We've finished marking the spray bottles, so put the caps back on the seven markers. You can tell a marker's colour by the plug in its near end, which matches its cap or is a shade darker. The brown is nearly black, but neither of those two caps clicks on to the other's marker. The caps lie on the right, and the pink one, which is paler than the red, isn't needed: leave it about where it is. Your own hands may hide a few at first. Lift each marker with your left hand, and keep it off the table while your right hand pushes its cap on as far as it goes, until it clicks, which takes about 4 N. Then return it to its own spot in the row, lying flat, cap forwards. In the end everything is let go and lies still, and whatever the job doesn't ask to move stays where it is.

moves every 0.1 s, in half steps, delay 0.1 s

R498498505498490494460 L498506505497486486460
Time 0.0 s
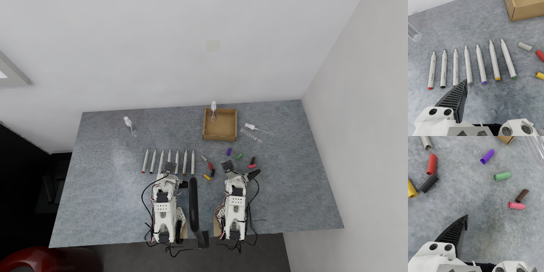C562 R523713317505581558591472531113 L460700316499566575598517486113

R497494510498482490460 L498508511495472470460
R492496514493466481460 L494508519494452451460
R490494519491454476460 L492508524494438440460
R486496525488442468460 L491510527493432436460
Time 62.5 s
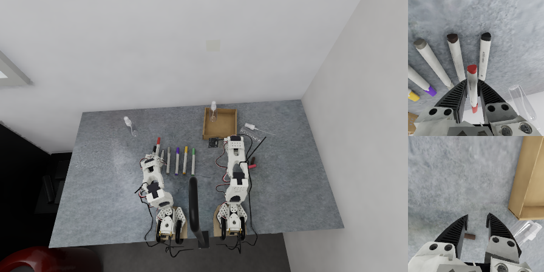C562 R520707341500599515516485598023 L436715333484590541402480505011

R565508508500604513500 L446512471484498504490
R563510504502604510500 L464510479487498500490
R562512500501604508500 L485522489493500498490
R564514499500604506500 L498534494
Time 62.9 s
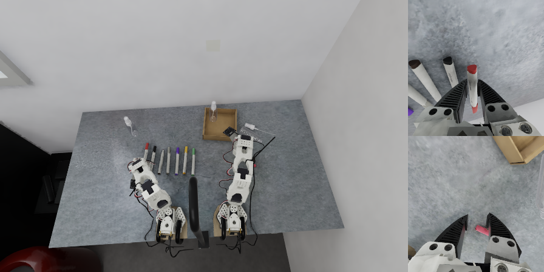C562 R531712339500600507579496561023 L425717328480593532403478505011

R562516496500604506500 L505532496
R561516492500604504500 L506526493
R552510495501588502500 L504516494
R544508496502574499500 L506514493
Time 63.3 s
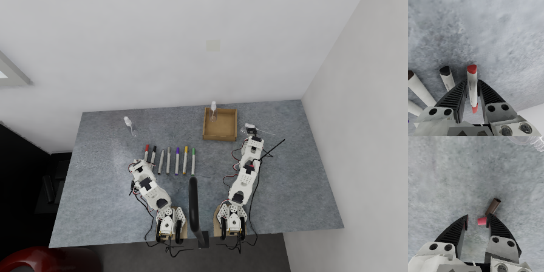C562 R541717335498600499600502492023 L424721328480592532403477505011

R533502502506550498500 L504510494497500499514
R528496506507530497500 L504506494497500499509
R521492511509516496500 L511500496497502497507
R519490512511508496500 L516496496496502495500
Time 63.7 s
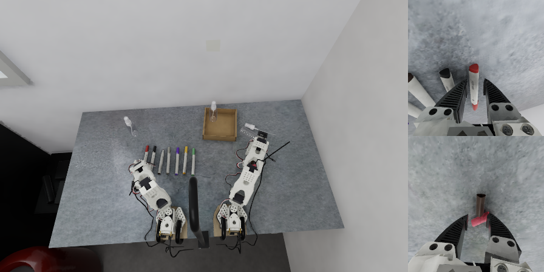C562 R544720333496600496593502463023 L424722328480592533403477505020

R515490511511504496500 L513480500499502496505
R516488513511504494500 L506468500499502498505
R518488513511504496500 L525476503503502497500
R516490513511504494500 L544488505505502496500
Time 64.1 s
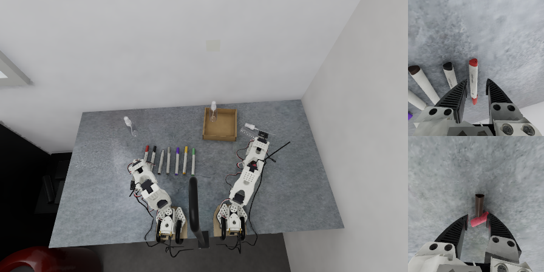C562 R544720333496600496592502462023 L425717328480592533403477504023

R510492509507502497500 L559500499502506493500
R506494504 L558502495503506492500
R505496502 L557508493503504492500
R503498503 L555512492503504490500
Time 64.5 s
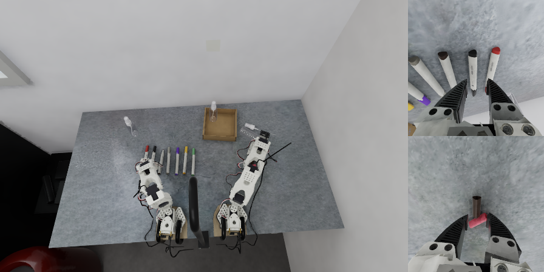C562 R545719334497600498592502461023 L435715328484591538402481505024

L546514491502504493500
L535512491500504496500
L521508492
L509506495
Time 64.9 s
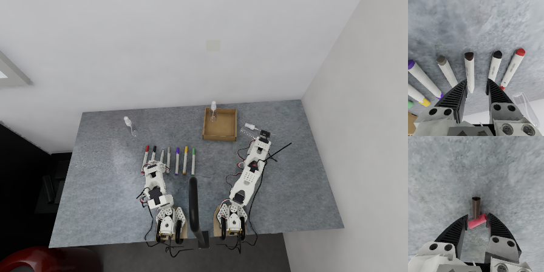C562 R546719334497600499592502460023 L442717327487591540401484505024

L506504498
L507504497
L507504495
L506504498
L506504498
